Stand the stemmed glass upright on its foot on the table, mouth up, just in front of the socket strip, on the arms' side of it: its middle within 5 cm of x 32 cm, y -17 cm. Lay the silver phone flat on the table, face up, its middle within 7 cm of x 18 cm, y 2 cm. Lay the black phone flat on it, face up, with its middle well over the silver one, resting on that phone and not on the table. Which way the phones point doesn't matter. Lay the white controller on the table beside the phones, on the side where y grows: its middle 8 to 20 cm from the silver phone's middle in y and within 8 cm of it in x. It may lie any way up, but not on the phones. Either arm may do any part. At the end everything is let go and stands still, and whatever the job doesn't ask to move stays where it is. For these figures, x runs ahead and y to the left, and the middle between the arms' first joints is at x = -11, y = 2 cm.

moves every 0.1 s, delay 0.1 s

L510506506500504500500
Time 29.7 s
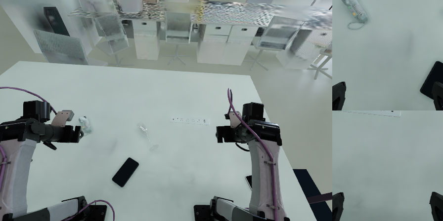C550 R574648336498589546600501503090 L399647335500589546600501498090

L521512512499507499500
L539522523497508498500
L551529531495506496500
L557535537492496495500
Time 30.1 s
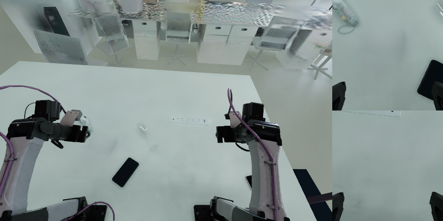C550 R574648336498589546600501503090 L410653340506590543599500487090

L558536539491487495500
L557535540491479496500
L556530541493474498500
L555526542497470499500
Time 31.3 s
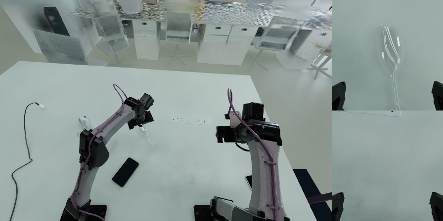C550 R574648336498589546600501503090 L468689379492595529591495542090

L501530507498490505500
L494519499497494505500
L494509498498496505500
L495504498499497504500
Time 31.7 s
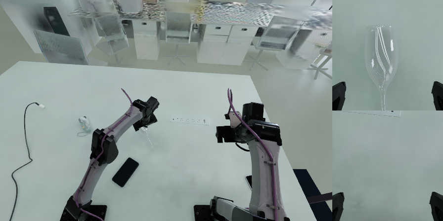C550 R574648336498589546600501503090 L470697382488595528587496550090

L494503497499498504500
L494505495498498504500
L494505495498499504500
L494505494497499504500
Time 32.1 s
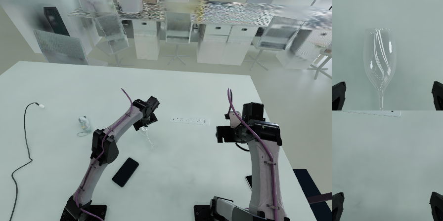C550 R574648336498589546600501503090 L470697383488595529586496551090

L496505495497499503500
L497505496498500503500
L500502498
hold
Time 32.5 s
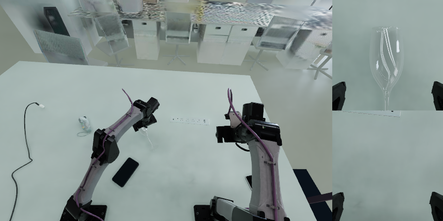C550 R574648336498589546600501503090 L469698382484595526585500552090

L502498500
L501498500
hold
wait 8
L499508501
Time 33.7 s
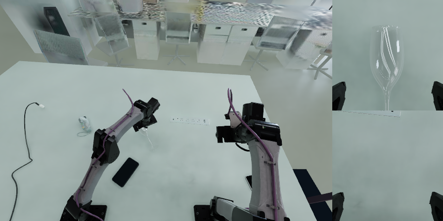C550 R574648336498589546600501503090 L469698382484595526586501552090

L497517502
L495527505
L495526511503500497500
L497520516505501496500
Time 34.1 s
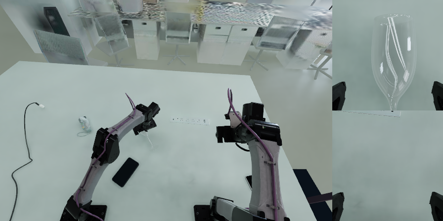C550 R574648336498589546600501503090 L468711379481596522586506551090

L498516519506501495500
L499509519506501495500
L500508517504501496500
L501503512503501497500
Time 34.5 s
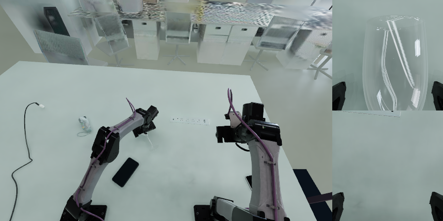C550 R574648336498589546600501503090 L466716382482595525586503551090

L501501508
L500502505
L499502503
L499502502
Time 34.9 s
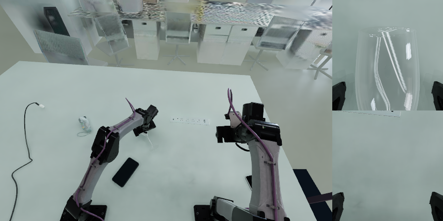C550 R574648336498589546600501503090 L467716384484595527586500551090

L499502502
L499502501
L499502501
L500502501
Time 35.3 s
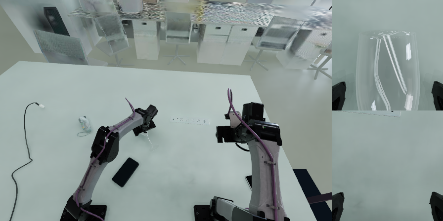C550 R574648336498589546600501503090 L466716385484595527586500551090

L501502500
L502502500
L501502500
hold
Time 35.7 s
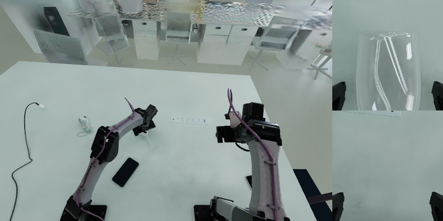C550 R574648336498589546600501503090 L466716385485595527586500551090

hold
hold
hold
hold
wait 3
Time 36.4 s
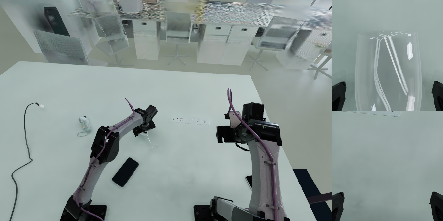C550 R574648336498589546600501503090 L466717385485595527586500551090

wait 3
L500499500500500500460
L500499500500500500460
L500500500500500500460
L500500500500500500460
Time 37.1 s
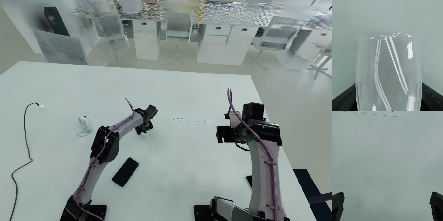C550 R574648336498589546600501503090 L466717385485595527586500551056

L500500500500500500460
L500500500500500500460
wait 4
L500489500
L500479500
